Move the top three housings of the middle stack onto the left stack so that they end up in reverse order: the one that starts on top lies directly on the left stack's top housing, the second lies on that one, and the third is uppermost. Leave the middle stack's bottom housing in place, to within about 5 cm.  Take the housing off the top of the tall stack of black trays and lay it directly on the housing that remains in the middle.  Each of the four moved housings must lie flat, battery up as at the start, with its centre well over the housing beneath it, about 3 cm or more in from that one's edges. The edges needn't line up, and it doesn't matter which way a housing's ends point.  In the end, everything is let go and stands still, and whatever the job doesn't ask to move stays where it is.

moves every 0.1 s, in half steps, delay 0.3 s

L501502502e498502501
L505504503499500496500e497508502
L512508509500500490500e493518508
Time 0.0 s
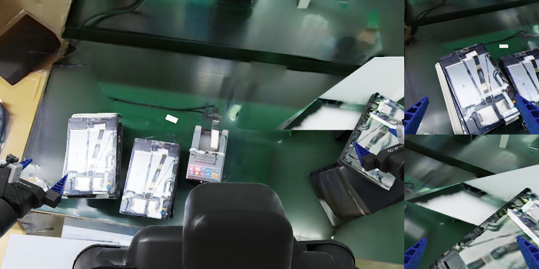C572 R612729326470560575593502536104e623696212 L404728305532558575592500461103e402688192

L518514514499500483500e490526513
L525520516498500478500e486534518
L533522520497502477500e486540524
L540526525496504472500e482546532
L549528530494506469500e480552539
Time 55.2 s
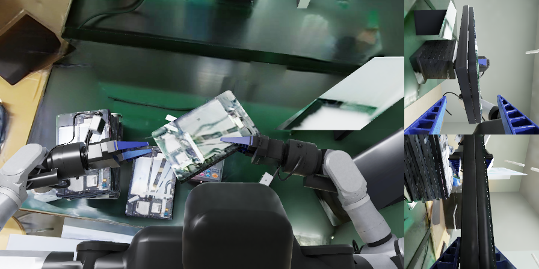C572 R512727321401502513498400501027e611732247 L469727318597500523500400502061e383695251

L545500508
L538498506
L528498503
L522498503
L511500501500500500460
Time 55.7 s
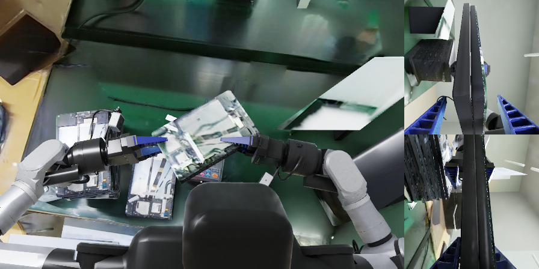C572 R512727321401502513499400501027e611732247 L480727321597499523498400506061e385700255

L504500499500500500460
L502500499500500500460
L499500498500500500473
L499500498500500500474
L500498500500500500474
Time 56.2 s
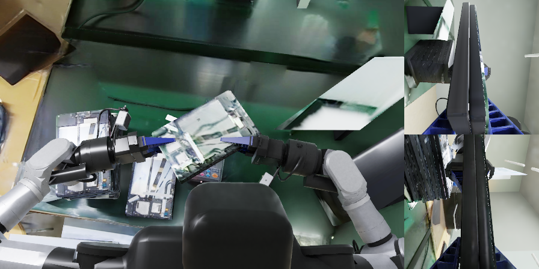C572 R512727321401502513498400501027e611732247 L484727322597499523498400506028e385702256

L500498500
L499500498
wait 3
R500500500501500502534
R500500500501500502534
R500504500500500500527
R500508500500500497508 L503494500
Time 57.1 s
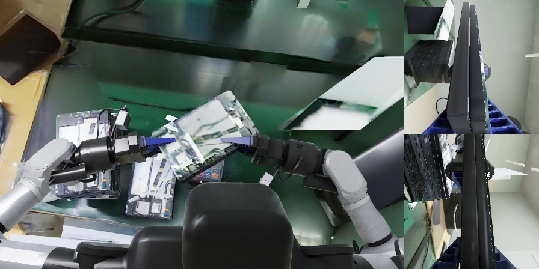C572 R512727321401501513499400501030e611732247 L484727322597499523498400505027e385701256

R500508500 L503496500
R500508500 L502496499
R500506500 L500496500
R512506496 L500496500
R522506493 L500496500
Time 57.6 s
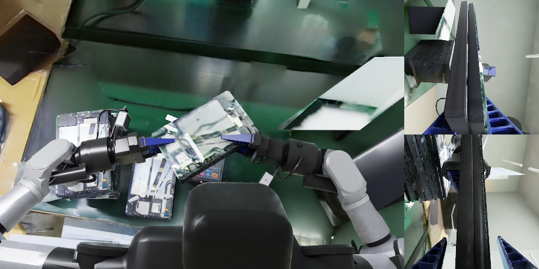C572 R512726321401500513500400500059e611732247 L484728322597500523498400506027e385701256

R537506489 L499496496500498500490
R546506487 L497496490500496500490
R549508487 L492500481502490499490
R546506487 L489502473500486497490
R543506489 L487504467499484498490
R538506490 L487502464500482500490
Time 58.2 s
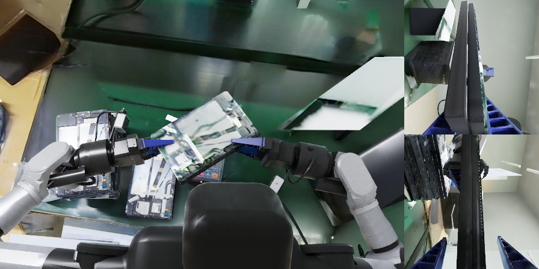C572 R519726318401500513500400500059e613731243 L483728320597500526498400505027e384700254

R534508491 L486502463498482501490
R529508492 L487502461497484500490
R528506493 L489502463499482498490
R525506493e513482490 L489502463500482500490
R523506494e513484490 L486504460500480500490
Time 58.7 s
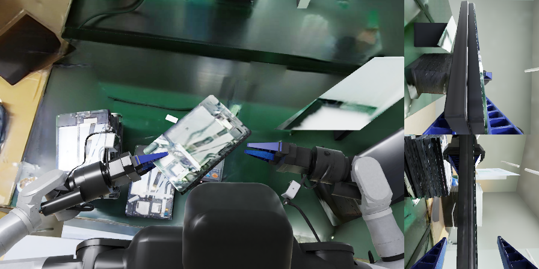C572 R529726315401500513500400500059e615728238 L479729313591500541497400505027e382694241

R522508493 L485506458502478499490
R522506493 L482510451502472499490
R521506494 L478514446501468502490
R515506496 L476526437502462503490
R509508498 L472536433502458503490
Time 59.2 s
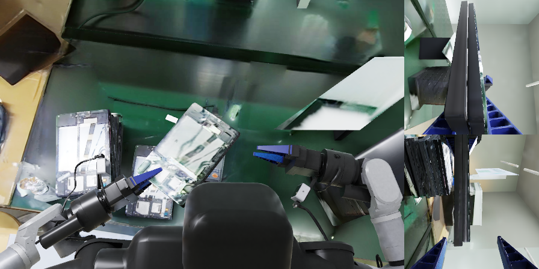C572 R535726313401500513500400500059e617725235 L475731303582500558497400503027e385691223

R504506499 L472550433500458500490
R502506499 L472560438499458498490
R502506499 L476566450499464498490
R502506499 L479566461499472498490
R502506499 L484560470500480500490
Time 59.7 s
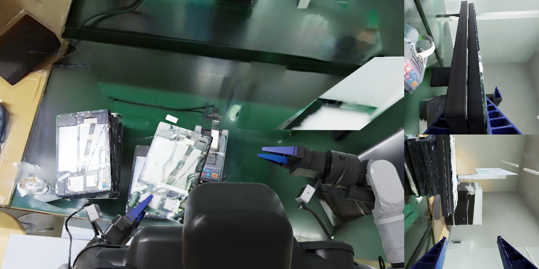C572 R537726313401500513500400500059e617725234 L467741287557500582500400500027e400692195

R502506499 L487554477500484500490
R502506499 L490544485502486499490
R500504500 L493536488502488499490
L495526491502492499490
L498520494
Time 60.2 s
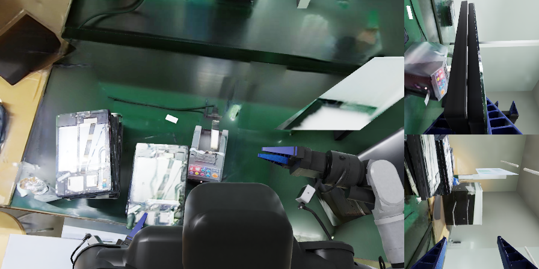C572 R537726313401500513500400500059e617725234 L462757278537501593500400501027e414700185

L500508497
Le511502494
L503494500e511500494
L501496502
L503496500
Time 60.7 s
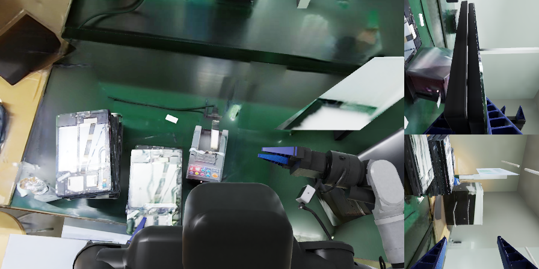C572 R537726313401501513499400500059e617725234 L460763276532501595500400501027e418705184

L503496500
L503496500
L503496500
L503496500
L503496500
L501496502
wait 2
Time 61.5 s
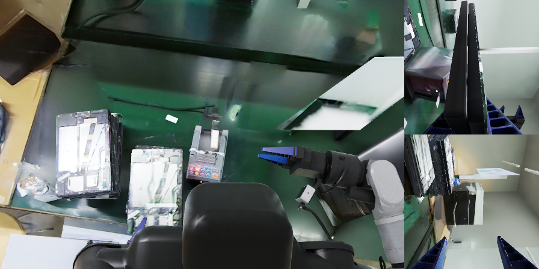C572 R537726313401501513499400500059e617725234 L461763277532501595500400501027e419705183

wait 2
L497512500
L494522499
L493538498
L492546496
L489556496
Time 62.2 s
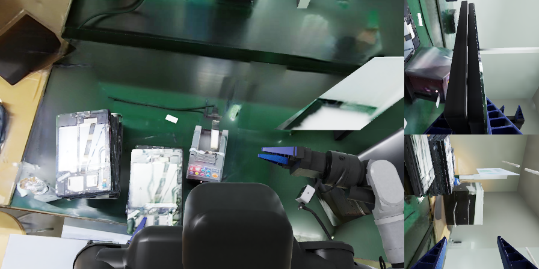C572 R537726313401501513499400500059e617725234 L460764277532500595499400500027e419707184

L489560496
L490562497
L493562498500498500490
L493562498
L498562497e503548533
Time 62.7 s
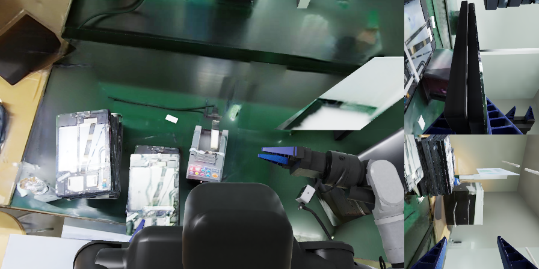C572 R537726313401501513499400500059e617725234 L457776276532500595499400500027e420716188

L499556498e502542534
L502550499
L500540500
L500534500
L502526499
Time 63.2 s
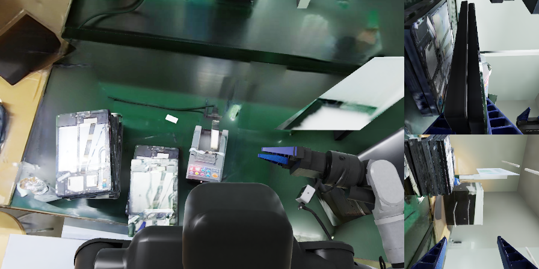C572 R537726313401501513499400500059e617725234 L456791275531500595499400500027e423728195

L502522499
L502514499
L502510499
L503508500
L503510500
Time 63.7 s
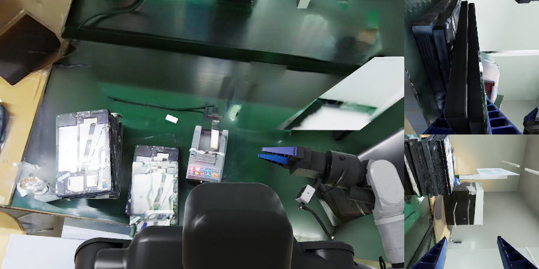C572 R537726313401501513499400500059e617725234 L456798275531500595500400500027e425734199

L503506500500500500518
L502502499500500500518
L502502499500500500515
L500506497
L500506497
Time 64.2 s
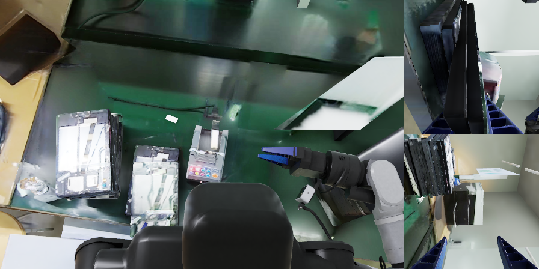C572 R537726313401501513499400500059e617725234 L456799276531499595499400500035e426736201

L500506497
L500506497
L500506497
L500506497
L499504498
L500504500
L500504500
hold
L499504498
L499504498
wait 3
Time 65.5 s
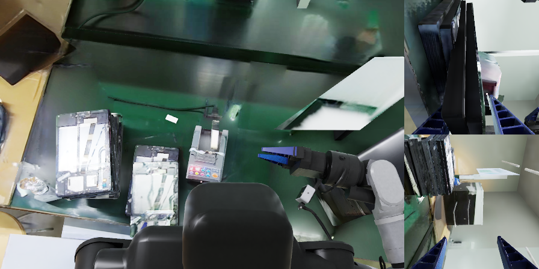C572 R537726313401501513499400500059e617725234 L456799276531499595499400500043e426736201

R500500500500500500540 L495502484498502501500
R500500500500500500540 L491500469
R500500500500500500530 L485502448494500502514
R500500500500500500511 L480502436491500502514
L478500431490500503532
L478500431490500503526
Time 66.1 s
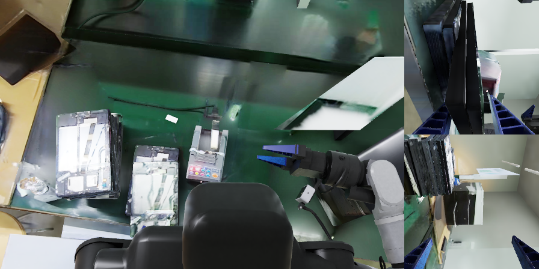C572 R537726313401501513499400500096e617725234 L455799272531500595500400500046e426735200

L481490441490500503535
L484482451490500503523
L488476466494500502512
L491478476496500501500
L494488489
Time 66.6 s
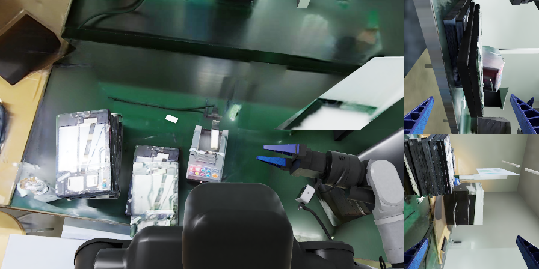C572 R537726313401501513499400500102e617725234 L450798256531509594503400509097e424728194

L498496497
hold
hold
hold
hold
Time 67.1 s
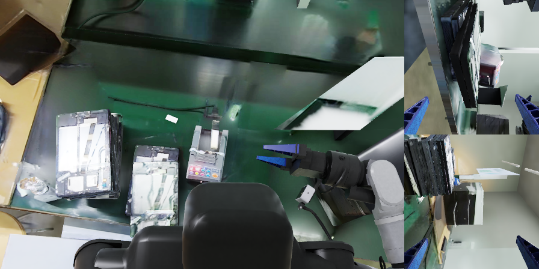C572 R537726313401501513499400500102e617725234 L449795252532512594503401512103e422722190

hold
hold
hold
hold
hold
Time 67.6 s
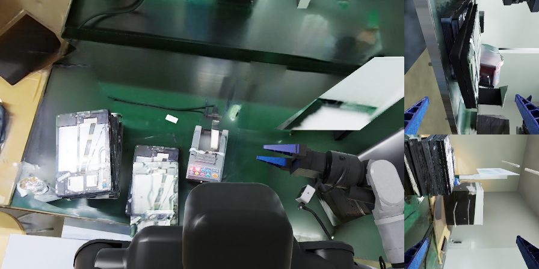C572 R537726313401501513499400500102e617725234 L448795252531512594503401512103e422722190

hold
hold
hold
hold
hold
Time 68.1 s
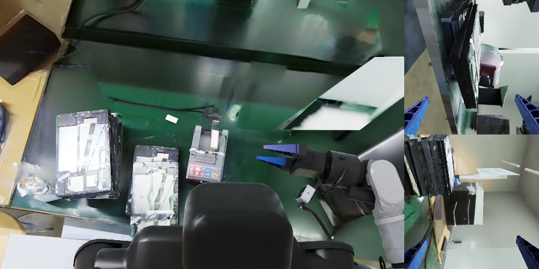C572 R537726313401501513499400500102e617725234 L448795252531512594503401512103e422722190

done
